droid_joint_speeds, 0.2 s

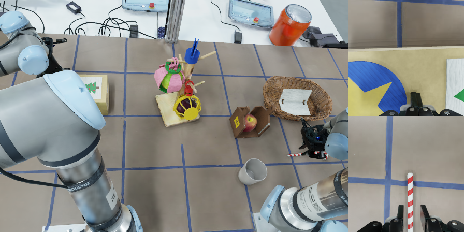R joints 47 -90 139 -139 -89 -137, 353 -516 51, 0 0 -100, 100 7 0, 25. L joints -63 -116 -93 -66 79 26, 624 479 114, 0 -21 -98, 2 -98 21, 1. Camera 1 199 954, 49 -16 -86, -8 -99 14

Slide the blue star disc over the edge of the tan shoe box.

[0.00, 0.00, 0.00, 0.00, 0.00, 0.00, 0.71, 0.00, 0.00, 0.01, 0.00, 0.00, 0.00, 1.00]
